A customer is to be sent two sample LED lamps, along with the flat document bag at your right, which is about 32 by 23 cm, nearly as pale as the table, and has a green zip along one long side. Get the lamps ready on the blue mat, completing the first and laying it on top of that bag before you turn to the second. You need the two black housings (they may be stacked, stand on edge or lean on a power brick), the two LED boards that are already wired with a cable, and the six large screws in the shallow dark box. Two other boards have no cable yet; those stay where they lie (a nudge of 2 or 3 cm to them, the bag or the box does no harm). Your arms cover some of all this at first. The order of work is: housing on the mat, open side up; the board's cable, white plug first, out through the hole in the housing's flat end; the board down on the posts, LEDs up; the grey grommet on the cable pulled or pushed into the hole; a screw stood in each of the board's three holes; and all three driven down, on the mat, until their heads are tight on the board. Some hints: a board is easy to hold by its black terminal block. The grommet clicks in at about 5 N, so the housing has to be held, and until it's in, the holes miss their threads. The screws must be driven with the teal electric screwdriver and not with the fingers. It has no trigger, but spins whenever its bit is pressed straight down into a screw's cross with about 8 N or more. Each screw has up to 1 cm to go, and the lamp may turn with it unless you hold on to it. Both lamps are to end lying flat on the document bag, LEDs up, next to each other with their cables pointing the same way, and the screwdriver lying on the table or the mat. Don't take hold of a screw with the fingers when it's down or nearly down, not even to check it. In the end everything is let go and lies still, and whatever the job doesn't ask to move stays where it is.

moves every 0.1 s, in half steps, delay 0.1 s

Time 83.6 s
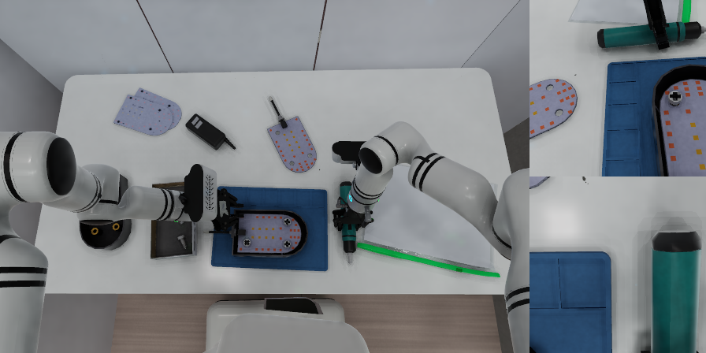C574 R541708277499597477600500496032e571598262 L478693287557582510501511401016e436572276

R500500500500500500469
R500500500500500500469
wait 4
R496470500502496504490 L492488500
R492440502504494508490 L482476497
R494456502504496506490 L486480503
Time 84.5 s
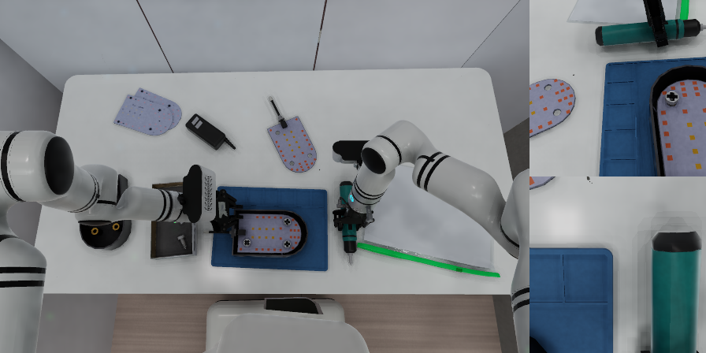C574 R541704277497597478600502497032e573596262 L477692286557582509501510401016e436572276

R484466501507488516490 L496492506528538505500
R472462501513482527490 L500498504554574509500
R470458505517482531490 L500498502558582509500
R468460502519480531490 L500498502558580509500
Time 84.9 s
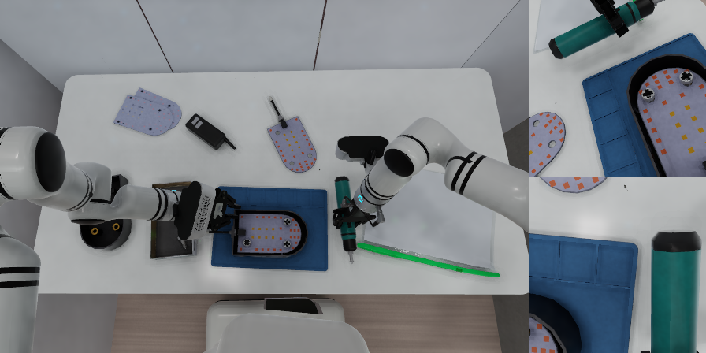C574 R537696278486598484599515507032e583591259 L476690287557582509465534413016e435570276

R468464502521480529490 L498498504558582511500
R468466502521480529490 L500498504558580511500
R470468503523482527490 L500498504558582511500e486492499
R470470505523482527490 L500498504558580509500e482494499
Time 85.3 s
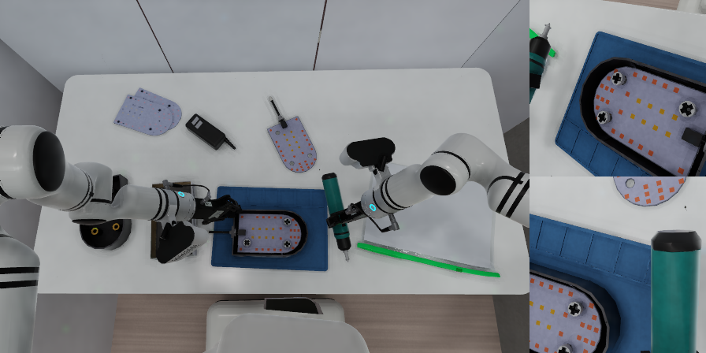C574 R531690278468594494591533526032e595589251 L476690286557582509423557472016e435569276

R468470502525482527490e536518448 L498498506558580509500
R468470506525484525490e533522445 L498498502556580511500
R468470504525484525490 L500498504558582511500
R468470506527486525490 L500498506560580509500e480498497
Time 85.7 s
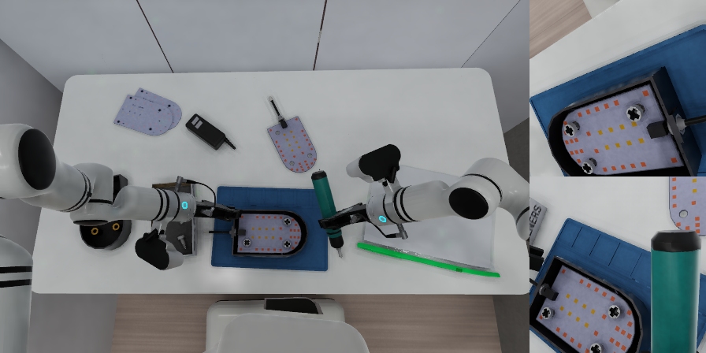C574 R525684279451587505579542545032e602592240 L476690286557582509425546548016e433568275

R470472505529488523490 L500498504558580509500e476498497
R468472504529488523490 L496498504556578509500
R468472504529488523490 L498498504558580509500
R470472505529488523490 L498500502558580511500
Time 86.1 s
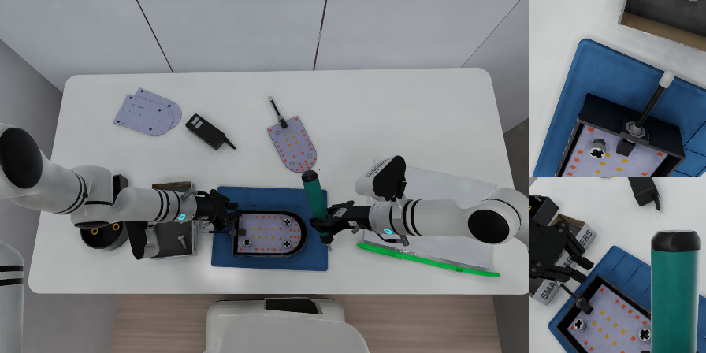C574 R519679279436576515565542563032e606597229 L476690287557582510472508596016e430568275

R470474505531490521490 L498498502556580511500
R472476509531494519490 L498498504558580509500
R472476507531494519490 L498498506558582509500e480504497
R472476509531494519490 L498498504556580509500
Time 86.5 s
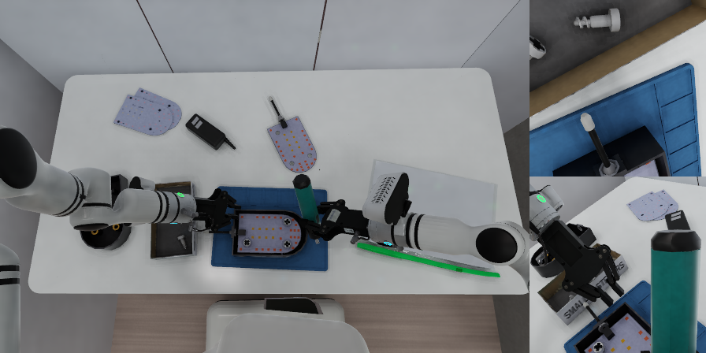C574 R513674280425561525553534578032e604606217 L476690286557582509535466587016e428569275

R472478507531496519490 L498498508560580509500
R472478507533496520490e449560442 L498500506560580509500
R474482505533498520490 L498500504558580511500
R474484507533498520490 L498500504558580511500
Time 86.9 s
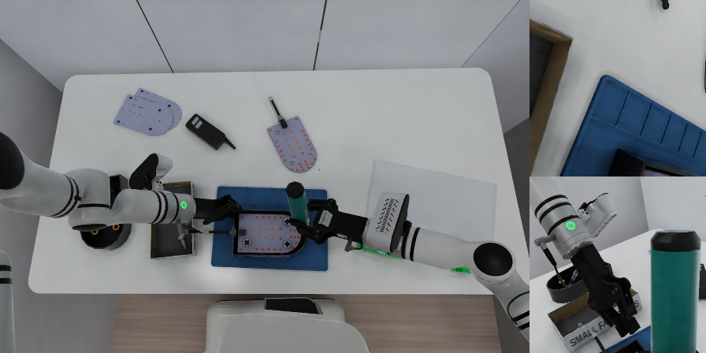C574 R507670280416543534544518588032e596617206 L476690287557581509577443528016e425569274

R474496507531500517490 L498498504558580509500
R472504507531502517490 L496500504558582509500
R482524503518502511490 L496500506558582511500
R494538502504502506490 L498498506558580511500
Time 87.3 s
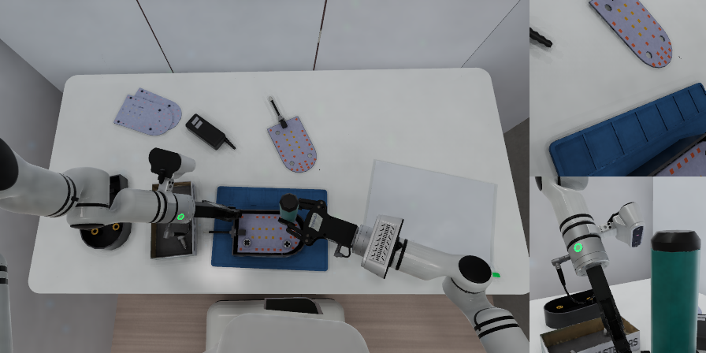C574 R501670281412525540542500591032e584626200 L476690286557581509574453452016e423570274

R500524504 L498498506558580509500
R498504504 L496500506558582509500
R498492504 L496500506560582511500
R498492502 L498498506560580511500
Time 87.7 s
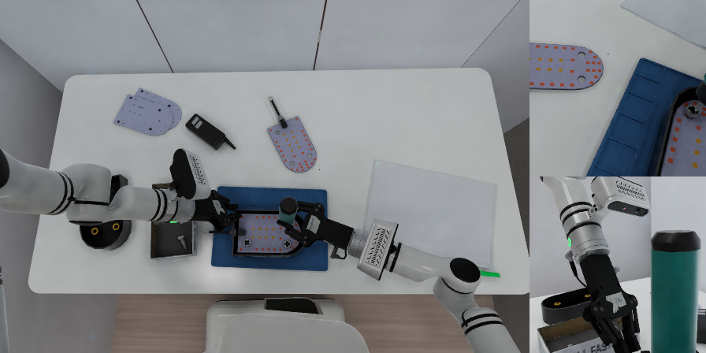C574 R501675281412523541543501590032e580628201 L476690286557582509528491404016e422570273

R498492502 L506512506524548503500
R500494502 L512526511490516500500
R500496502 L519526515488512501500
L516512509494510500500
